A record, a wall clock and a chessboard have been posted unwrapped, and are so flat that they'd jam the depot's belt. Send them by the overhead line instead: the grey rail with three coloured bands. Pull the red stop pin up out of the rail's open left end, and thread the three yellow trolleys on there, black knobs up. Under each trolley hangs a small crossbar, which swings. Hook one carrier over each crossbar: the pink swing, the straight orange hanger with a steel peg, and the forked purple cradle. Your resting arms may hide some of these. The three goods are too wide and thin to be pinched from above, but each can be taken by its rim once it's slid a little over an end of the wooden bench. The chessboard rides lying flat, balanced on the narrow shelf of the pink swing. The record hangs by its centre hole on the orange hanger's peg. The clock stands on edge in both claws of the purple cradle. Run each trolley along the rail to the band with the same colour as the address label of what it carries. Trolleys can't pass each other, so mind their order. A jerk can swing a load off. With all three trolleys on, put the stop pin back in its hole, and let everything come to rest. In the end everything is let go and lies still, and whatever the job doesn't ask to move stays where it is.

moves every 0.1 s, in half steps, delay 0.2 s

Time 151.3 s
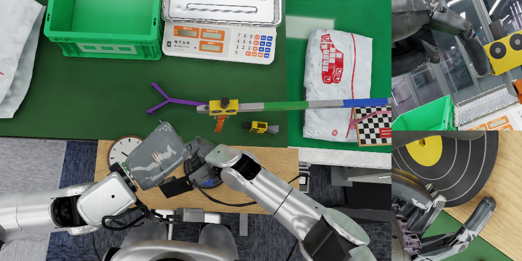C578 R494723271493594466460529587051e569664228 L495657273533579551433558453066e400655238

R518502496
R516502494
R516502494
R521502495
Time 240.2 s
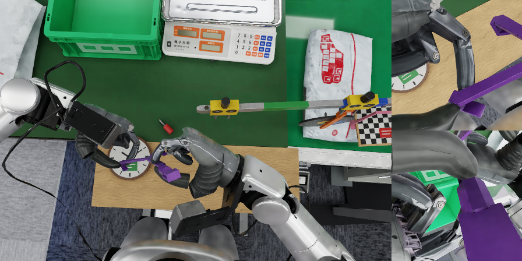C578 R484632263408538487472462588002e570671212 L465656265529538412418463457008e381633254

hold
hold
hold
L499498504500500500512
L497496510500500500512
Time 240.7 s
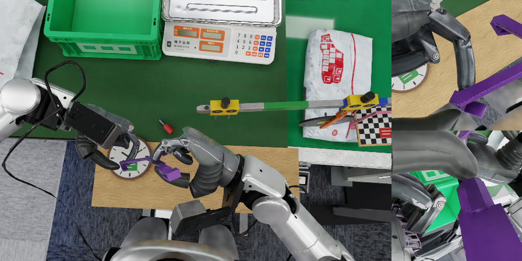C578 R484632263408538487472462588002e570671212 L465656265529538412418463457012e381632254

L493478534500500500507
L490464555
L495472541
L501486516e499480512
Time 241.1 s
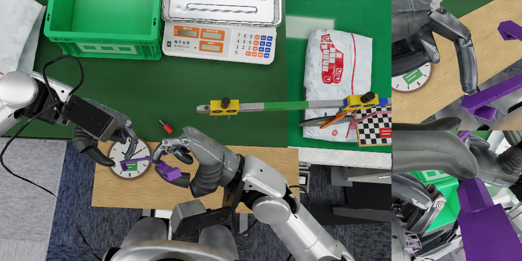C578 R484632263408538487472462588002e570671212 L463655269528538412418462458020e382631256

L502494501e495486507
L499496504
L500496503
hold
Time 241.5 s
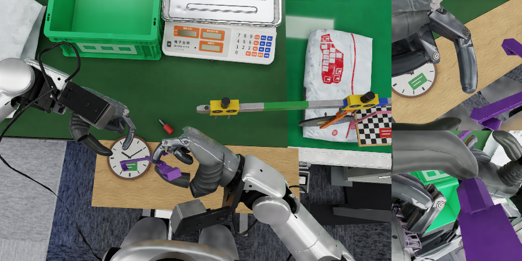C578 R484632263408538487472462588002e571671212 L463652272528538412418462457020e383628259

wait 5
R517524504495508497500 L516492502510502500500
R533550509489516495500 L530484502522506501500
R541566512486520492500 L539480501526508501500
R527544507489512495500 L528486503516506502500
R529544508489510495500 L528486503516506502511e512478518
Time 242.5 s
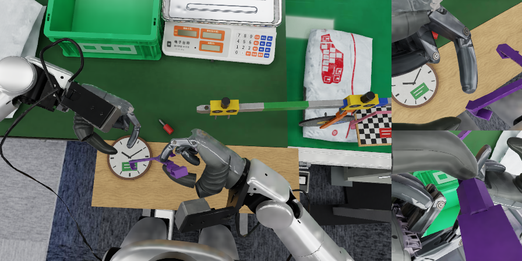C578 R488637264408539492478466592002e573672208 L467650273527546415417466455020e384626260

R537552514489512492500 L532486503520506502511e514474522
R542564517487514491500 L538476502524508500506
R529546511490510493500 L528484503517506500500
R529546511490508493500 L528486503519506501512
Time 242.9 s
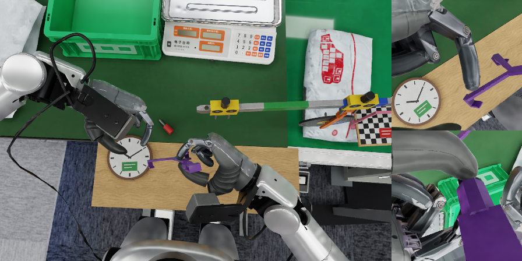C578 R494647266410543497484474595002e577672201 L473647274523557421416471455028e387623264

R534554517489512492500 L532484503523506502512
R542564520487514491500 L540478502524506500508
R528546513490510493500 L529484501516504502500
R528546515490510493500 L529484501516506502513
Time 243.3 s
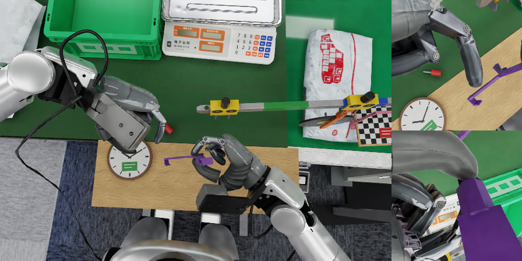C578 R501657269412547500491482598002e581672197 L478644274520568429414477454038e391620267

R535552523490512490500 L532484503522506501512
R543562526488514489500 L540480502526508501507
R529542518493510493500 L529486501516506502500
R524542525491512491500 L532484500519506501513
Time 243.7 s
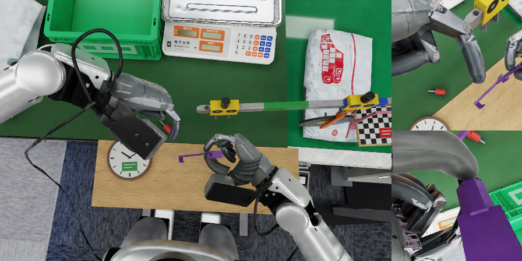C578 R507666273415552503497489599002e583671195 L484641275517577439413483455047e396618269

R528546537489516487500 L537482504525506503513
R528546540489516487500 L542476500526508501508
R511524547494514488500 L543478501526510501511
R498510550497510488500 L542480500526508501510
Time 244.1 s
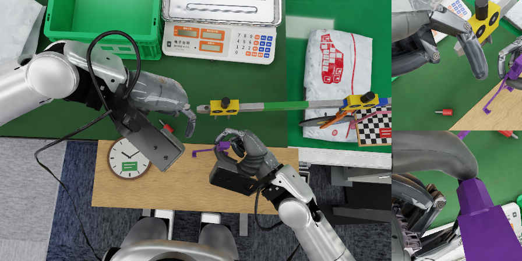C578 R513676279419558507506496600002e583671195 L491638275513586450411488456057e402615272

R492498546498506489500 L537482500523506502506
R494500533499504492500 L526488501516506502500
R496498517 L523488502513506502500
R499500504 L522490501512504501500
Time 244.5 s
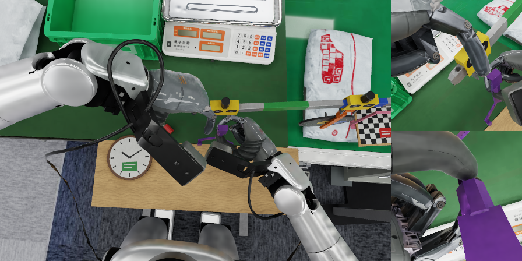C578 R513678287425565511513498599002e581671201 L498634276510593464409494459065e409611274

L520490500512504501500
L516494502512502501500
L515494503509502501500
L513494502507502500500
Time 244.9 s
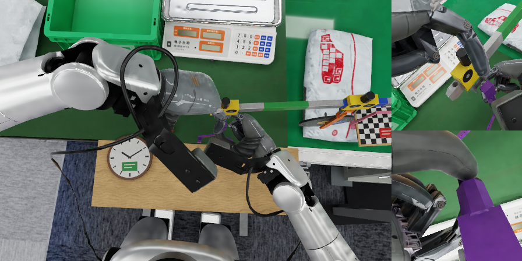C578 R513678288425566511513498599002e580671202 L502632276509595472408497461065e413608275

L512494501507502500500
L512496501507502500500
L510496500506502502500
L507498500
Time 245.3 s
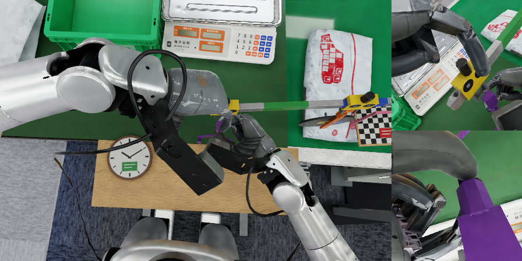C578 R513678288425566511513498599002e580671202 L504631276508597477407499462065e415607276

hold
hold
hold
hold
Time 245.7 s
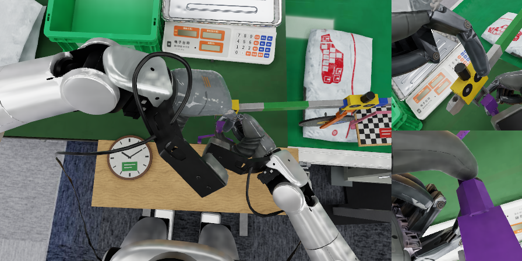C578 R513678288425566511513498599002e580671202 L505630276508597478407499463065e416606276

R501500506502496501500
R502500511502494501500
R504500515504492501500
R505498513504492501500
R505500513503494500500
R502500514
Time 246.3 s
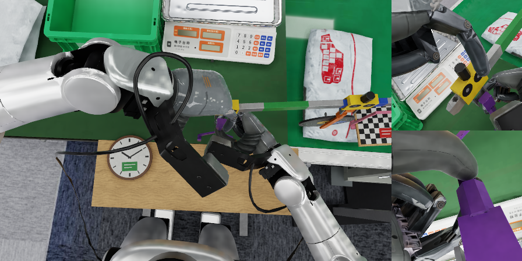C578 R513678290425565509509497600002e581671205 L505631276508597478407499463065e416606276

R501498513
R499498512502498501500
R496498512
R498498513
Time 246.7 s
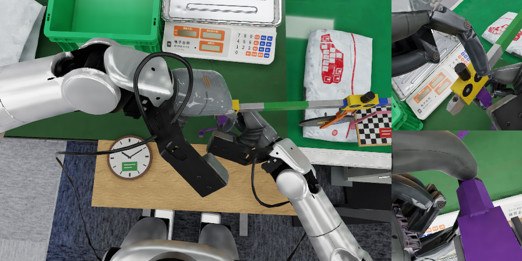C578 R514679293425566508507496600002e581670208 L505631277508597478407499463065e416606276

R498496513
R497496510
R497502505
R497508500
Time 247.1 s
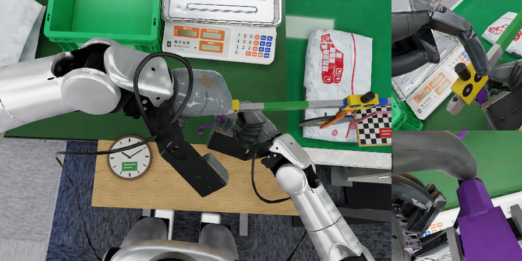C578 R514679295425566508506495600002e581670210 L505631277508597478407499463065e416606276

R498512499
R498506499
R497508498
R497510498
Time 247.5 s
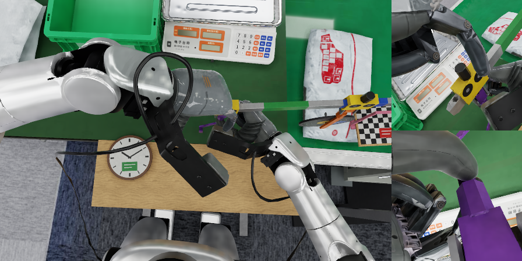C578 R514680296425565508506495600002e580670210 L505631277508597478407499463065e416606276

R498510496
R498508496
R497510498
R497506498
